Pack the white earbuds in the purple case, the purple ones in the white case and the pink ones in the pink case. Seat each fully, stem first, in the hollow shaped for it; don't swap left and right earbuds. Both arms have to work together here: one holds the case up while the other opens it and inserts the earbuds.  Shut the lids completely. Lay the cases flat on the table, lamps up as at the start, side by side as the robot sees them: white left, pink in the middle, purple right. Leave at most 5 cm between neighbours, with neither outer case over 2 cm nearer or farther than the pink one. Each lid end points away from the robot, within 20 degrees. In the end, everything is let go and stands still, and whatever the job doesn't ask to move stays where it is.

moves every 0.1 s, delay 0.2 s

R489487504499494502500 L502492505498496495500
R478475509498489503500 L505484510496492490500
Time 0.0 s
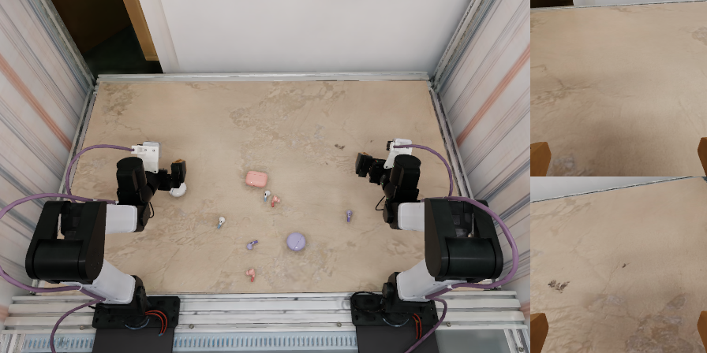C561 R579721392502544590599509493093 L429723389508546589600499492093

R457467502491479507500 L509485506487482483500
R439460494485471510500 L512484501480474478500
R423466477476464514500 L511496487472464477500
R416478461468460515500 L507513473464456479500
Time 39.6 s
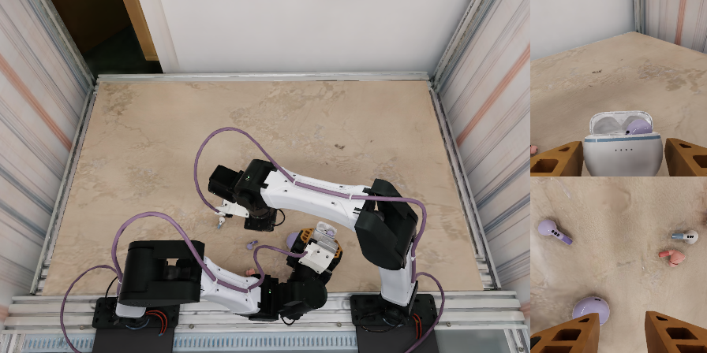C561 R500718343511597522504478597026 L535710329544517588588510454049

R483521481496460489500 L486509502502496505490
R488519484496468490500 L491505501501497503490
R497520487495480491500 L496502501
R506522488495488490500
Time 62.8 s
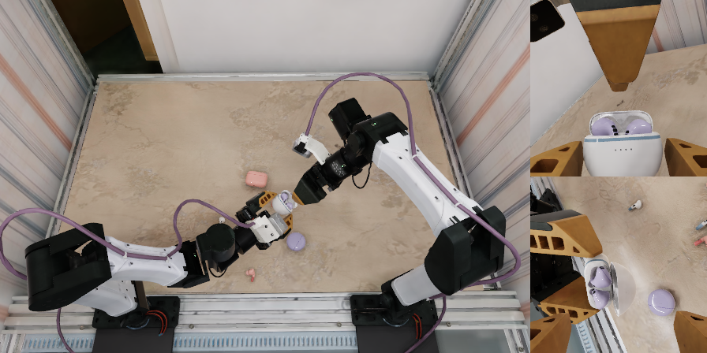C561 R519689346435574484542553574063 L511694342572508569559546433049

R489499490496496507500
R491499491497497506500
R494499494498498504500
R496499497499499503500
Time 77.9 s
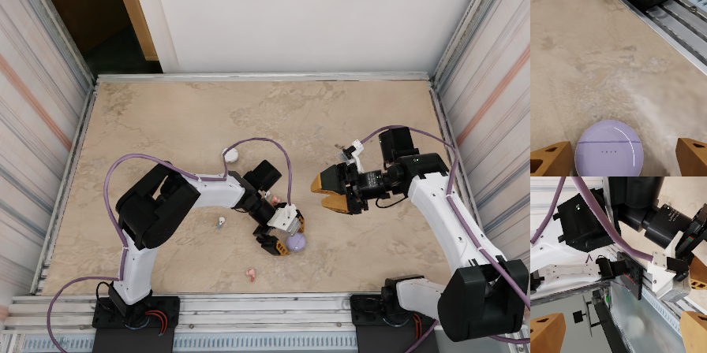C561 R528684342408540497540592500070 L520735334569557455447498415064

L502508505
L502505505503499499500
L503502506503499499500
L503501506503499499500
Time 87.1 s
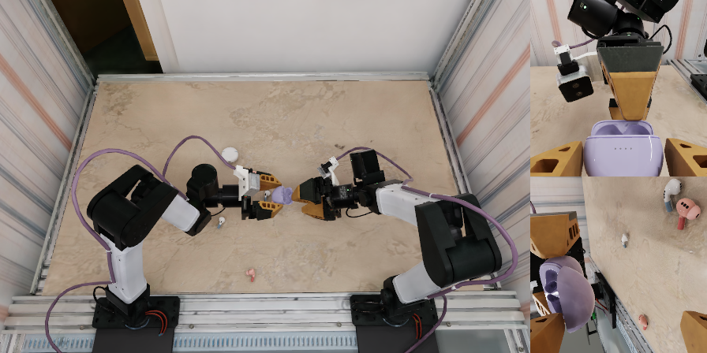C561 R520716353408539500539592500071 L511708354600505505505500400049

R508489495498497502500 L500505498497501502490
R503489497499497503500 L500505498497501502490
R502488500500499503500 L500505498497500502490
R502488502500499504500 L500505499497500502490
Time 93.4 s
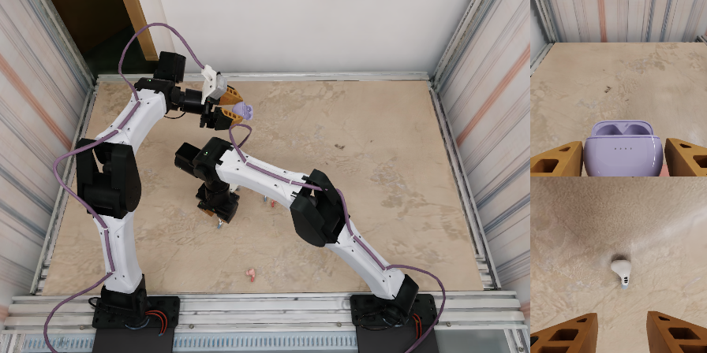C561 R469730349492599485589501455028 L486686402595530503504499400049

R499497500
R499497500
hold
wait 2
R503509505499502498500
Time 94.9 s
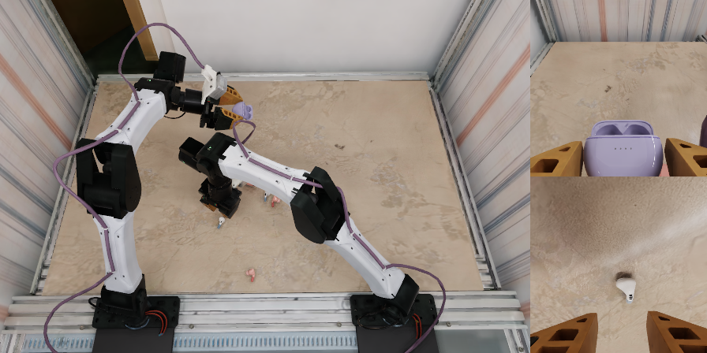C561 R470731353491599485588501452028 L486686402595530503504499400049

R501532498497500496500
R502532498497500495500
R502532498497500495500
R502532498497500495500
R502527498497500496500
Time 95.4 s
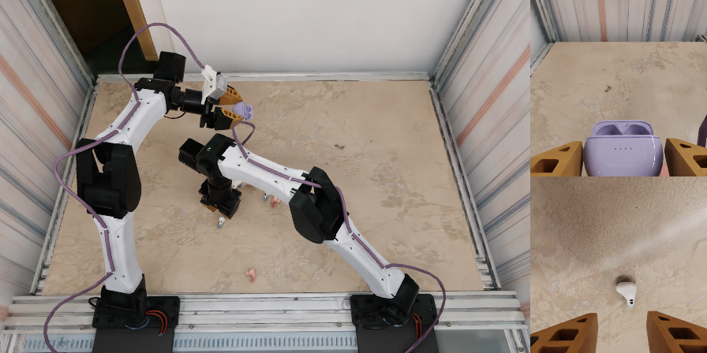C561 R470733353492599485588500452028 L486686402595530503504499400049

R501517498
R500506499
hold
R501501499
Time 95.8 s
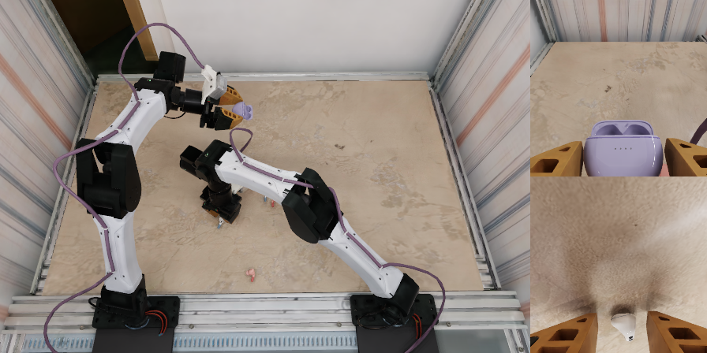C561 R470740353495598483588496452028 L486686402595530503504499400049

R502501498
R501501498
R501501498
R501501499
R501501499
R501501499
R501501499
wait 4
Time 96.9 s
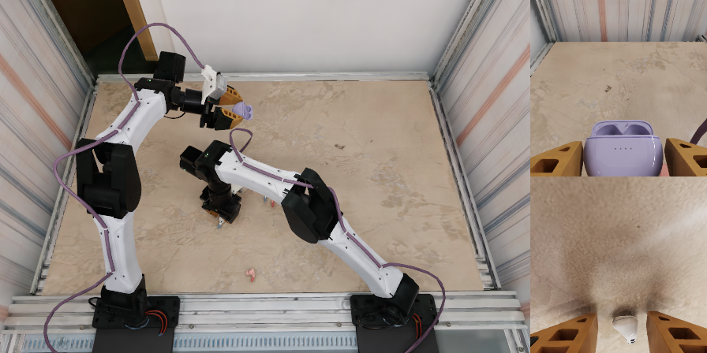C561 R470740353495598483588496452028 L486686402595530503504499400049

hold
R502499499
R502499499
R502499499500500500495
R502499499500499500495
R502498499500499500491
R501497500500500500491
R501497500500500500491
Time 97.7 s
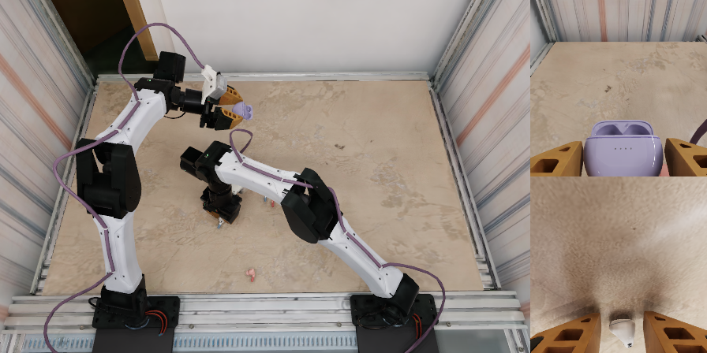C561 R471741352496598482588495452022 L486686402595530503504499400049

R501497500500500500492
R501497500500499500493
R501497500500499500495
R501497500500500500495
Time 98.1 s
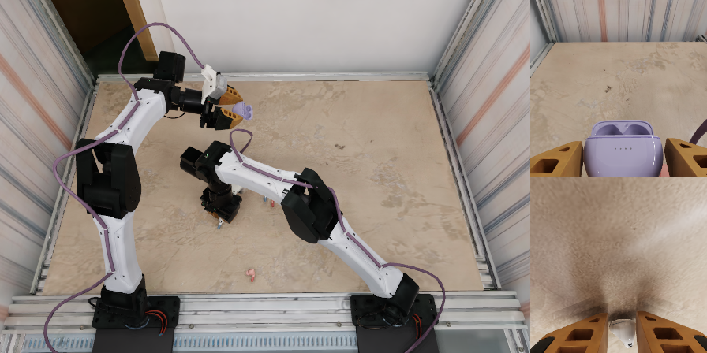C561 R471741352496598482588495452015 L486686402595530503504499400049

R501497500500500500506
R501498500
R500498500
R500498500
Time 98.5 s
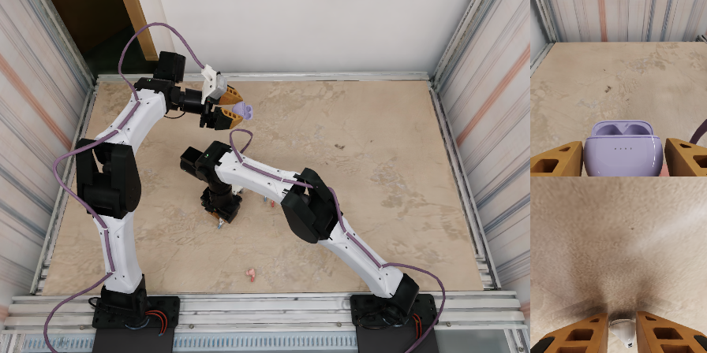C561 R471741352497598482588494452015 L486686402595530503504499400049

R499498500
R499498500
R499498500
R499498500
R499498501
R499498501
R499498501
R499498501
R499498501
R499498501
R499498501
R499498501
R499498501
R499498501
R499498500
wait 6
R497475502503500505500
R495451503506500509500
R502434504508502510500
R510428503508504508500
R528434503508508504500
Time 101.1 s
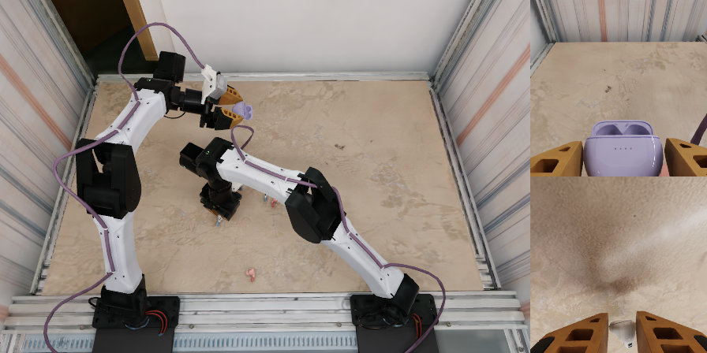C561 R470733353491599485588500452015 L486686402595530503504499400049

R542443505509512500500
R555448506510515497500 L510496501506499498490
R557447508512517497500 L520492501512498497490
R560448507514518498500 L541500498519495492490
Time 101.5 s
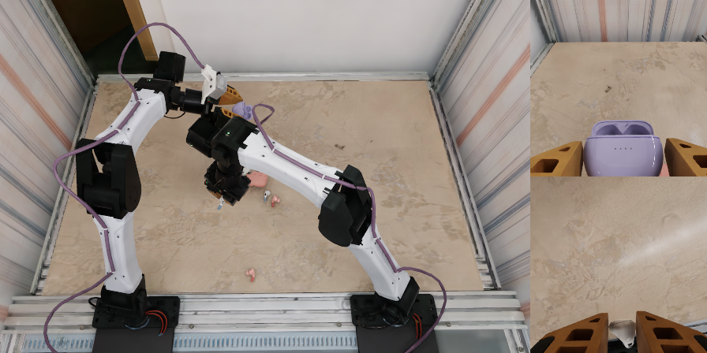C561 R477707353481598495585514448015 L486686402595530504504499400049

R562452507514519499500 L561504497525493487490
R563455518516522499500 L565497479525492478490
R560456531518525500500 L560482467527491469490
R554455549521527501500 L543467459524492466490
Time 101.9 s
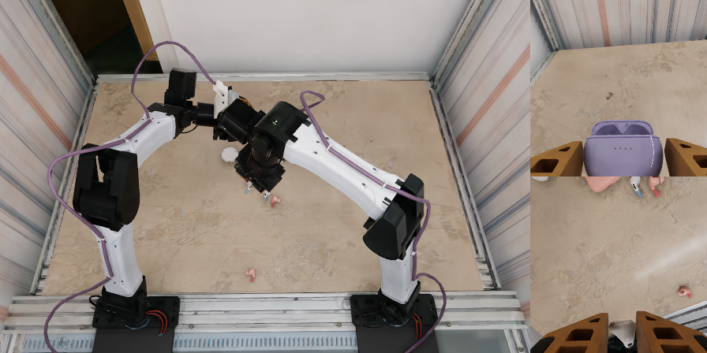C561 R495687353479597512575524438015 L496692397596526508506509401049

R549454559522527502500 L532453451523493464490
R542463567521527499500 L522445449521496465490
R539471570519526497500 L513443450519497468490
R520502555509519493500 L507457469514497475490
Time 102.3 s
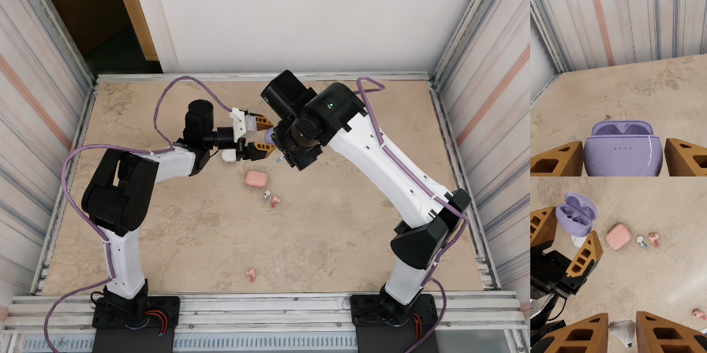C561 R513671366482592535556539427015 L507696388599509514512517402049

R501533542500513490500 L503473489508496483490
R491551526494507489500 L501482504505496489490
R490551518494504491500 L501494507501496494490
R492535512498503494500 L501501508499496496490
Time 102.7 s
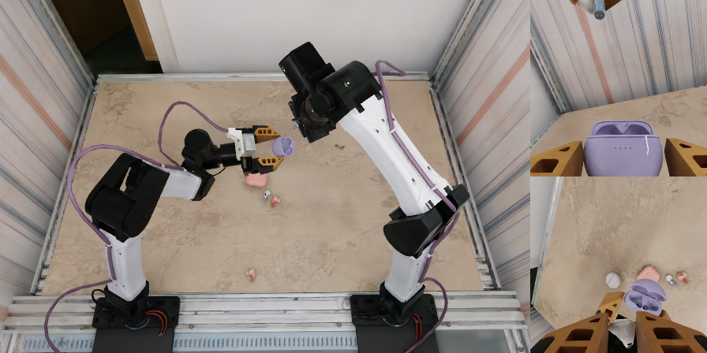C561 R521667380492589546544544422015 L511687377599489512515526404049

R491522513501502497500 L502504508499496497490
R490513515503502499500 L502505508498496498490
R489511514503502499500 L502506509498496498490
R490512513503502498500 L502507508498496499490
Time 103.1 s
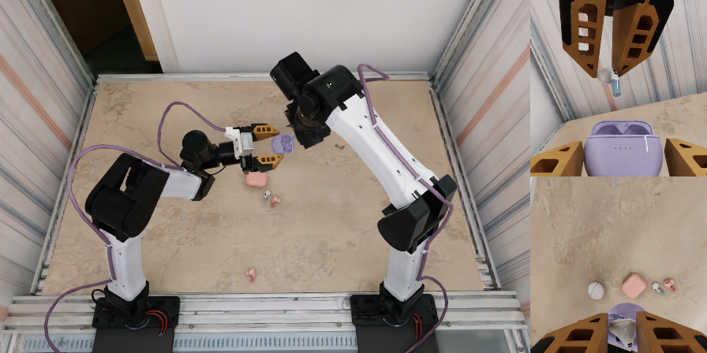C561 R521675380498592540545537419015 L510685376598486512516527405049

R490512513503501498500 L502507506498498499490
R491511512 L502502503
R494508509
R497504505 L502497499
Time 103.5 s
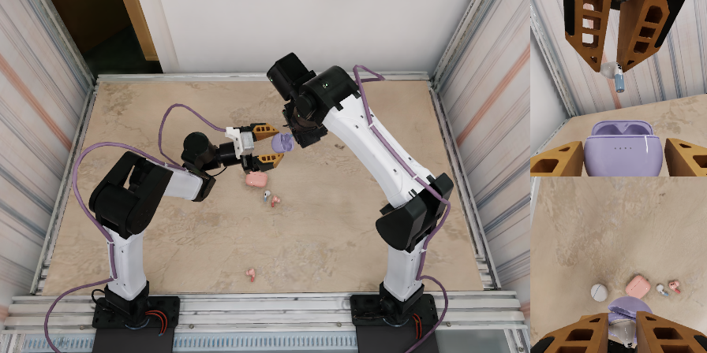C561 R520676382499591542545538419015 L510687379598485516520525405049

R499501501 L502497499
L501498499
L501498500
L501498500
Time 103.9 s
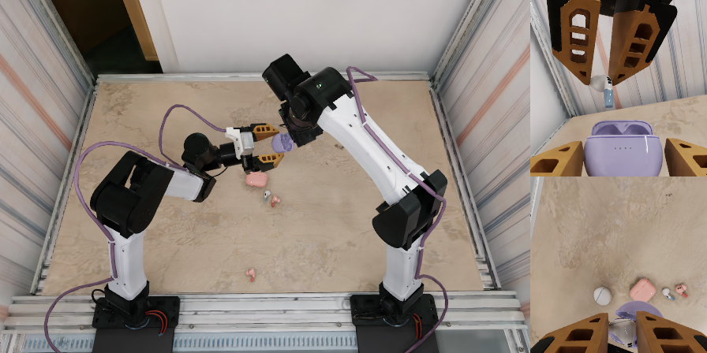C561 R518678384500590543545539419015 L510687379597485517520524405049

hold
hold
hold
hold
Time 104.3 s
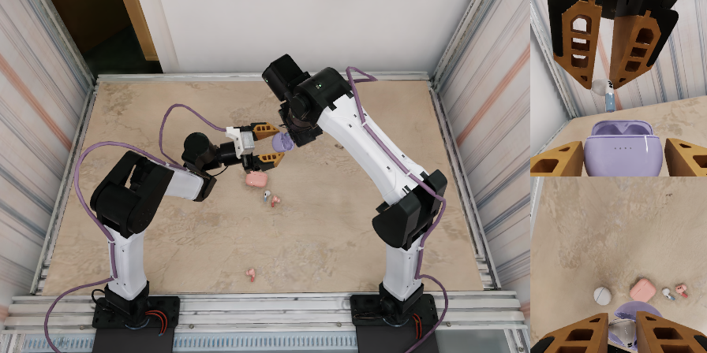C561 R518678384500590543545539419015 L511686379597484516520525405049

R498506501499502502500
R494512503499503504500
R491512503500503504500
R489508504501501505500
R490501503502500505500
R492499502501500504500
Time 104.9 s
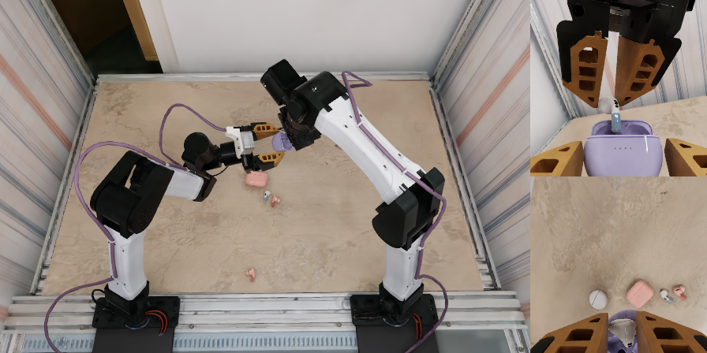C561 R518682384501591541543537418015 L511686379597484516520525405049

R494497501501500504500
R494496501501500504500
R495497501501500503500
R496497500
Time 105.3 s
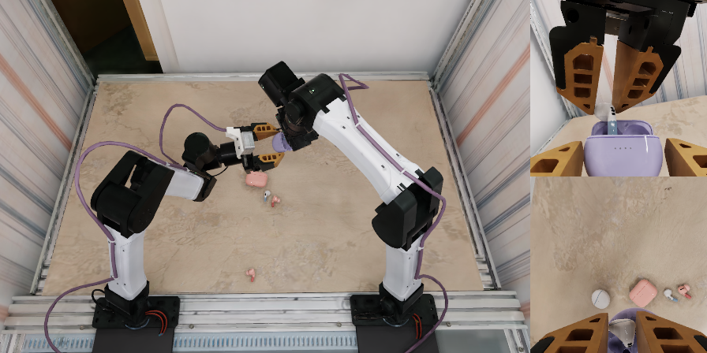C561 R517683384500591542542538418015 L511687379597484516520525405049

R496497500
R497498499
R498498499
R499498499
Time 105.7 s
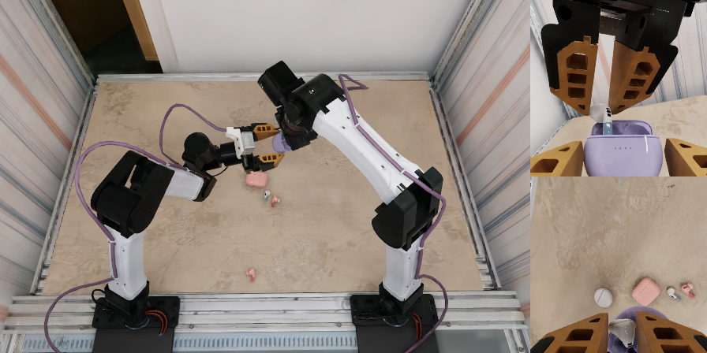C561 R516683385499590543541539418015 L511687379598484516519525405049

R499498499
hold
R500498500
R501498500
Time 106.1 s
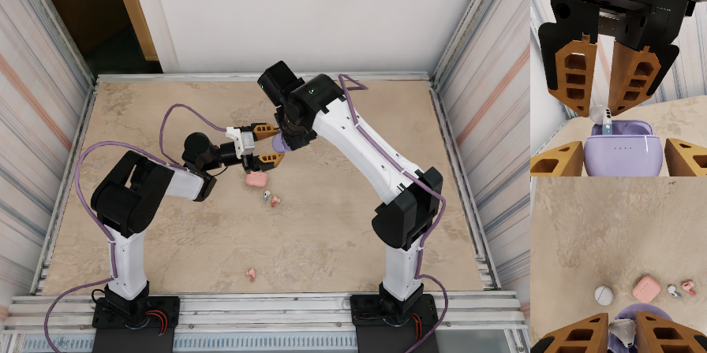C561 R516683385498590543541540418015 L511687379598484516519525405049

R501498500
R501498500
R501498500
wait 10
R500498498
R499498496
R499498494499500500500
R498498493
R499499493
R499499494
R500499495
R500499495
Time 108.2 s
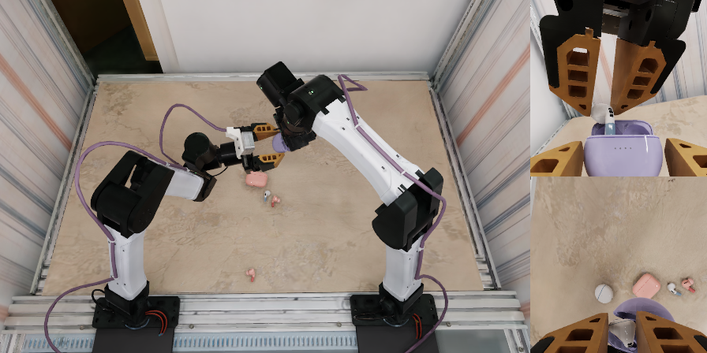C561 R515683384498590543541540418015 L511687379598484516519525405049

R500499495
R500499495
R500499496
R500498497
R500498499
R500498500
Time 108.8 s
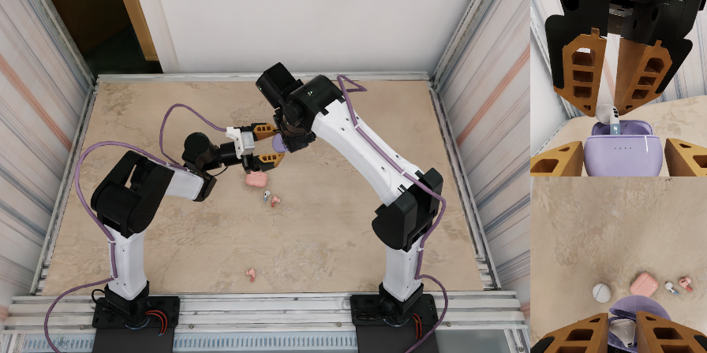C561 R515683383498591542541539417015 L511687379598484516519525405049

R499497500
R499497500
R499498501
R499498501
R499498501
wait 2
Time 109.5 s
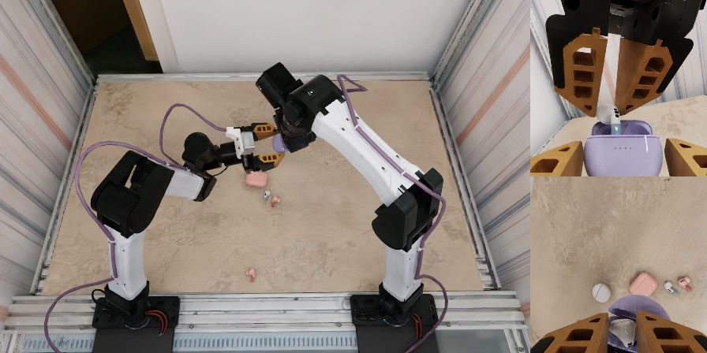C561 R515683383499591542541539417015 L511686379598484515519525405049

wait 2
R499502500
R498504500
R497505501
R495507502
R493508502
R492510503501500501500
R492510503
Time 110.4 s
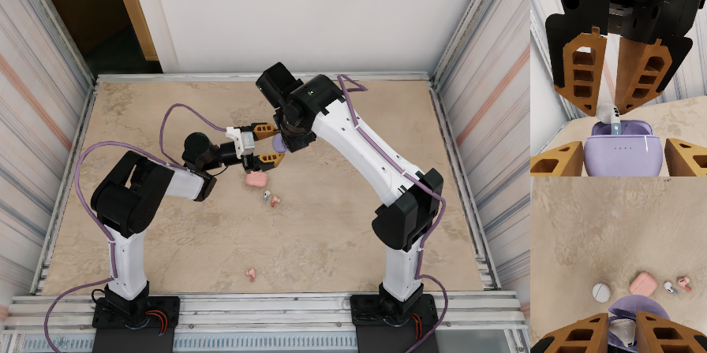C561 R515682383499591542541539417015 L511686378598484515519526405049

R492510503
R492510503
R492510503
R492510503
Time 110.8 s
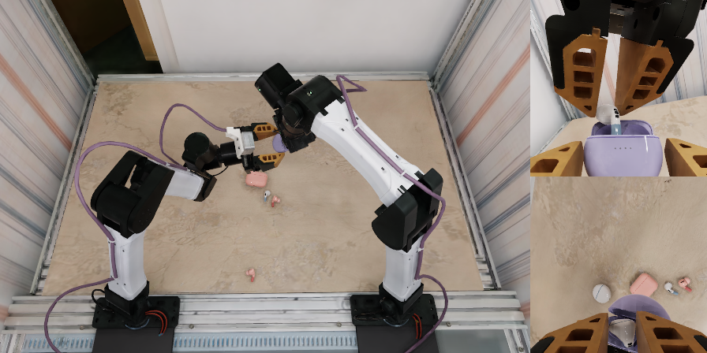C561 R515682383499591542541539418015 L511686378598484515519526405049

R492510503
R494508503
R496505502
R498502502
R499501501
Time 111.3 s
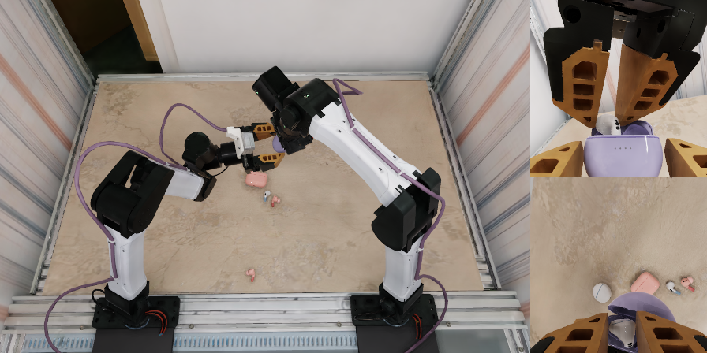C561 R514684383499590543541540418015 L511687379598485516519525405049

R499501501
R499501501
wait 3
R500501501500500500514
R500501501500500500508
R502501500
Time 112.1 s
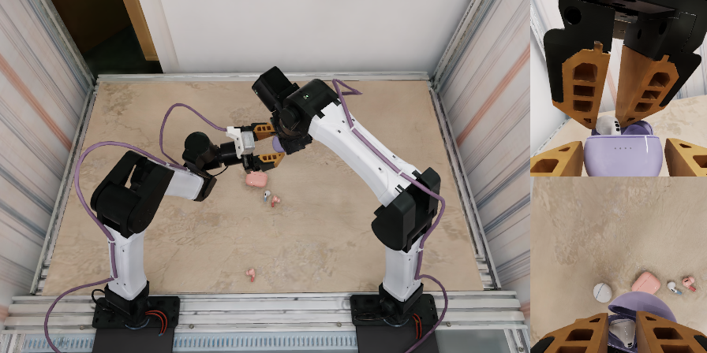C561 R513684383498590543541540418017 L511687379598485516519524405049

R506503498499500497500
R507503498499500496500
R507503498499501496500
R506502498499501497500
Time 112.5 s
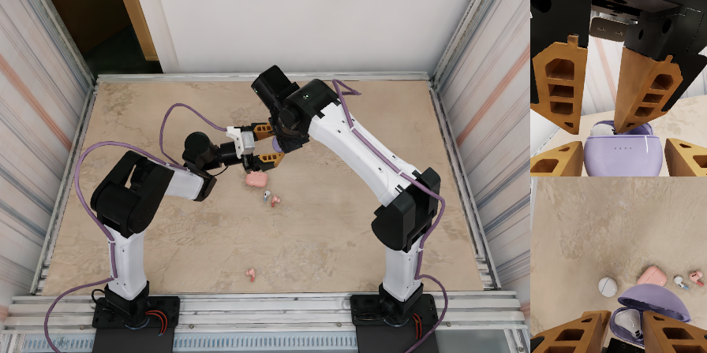C561 R511684384495590544540542419023 L511687379598485516519524405049

R508500498499501497500
R509499498499501496500
R508499499499501497500
R507498499
R506498501
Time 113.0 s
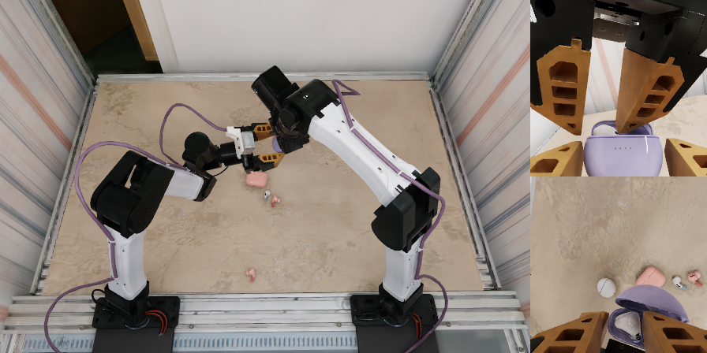C561 R512684383495590543540541418023 L511687379598485516519524405049

R505498501
R505497501
R504497501
R503497501
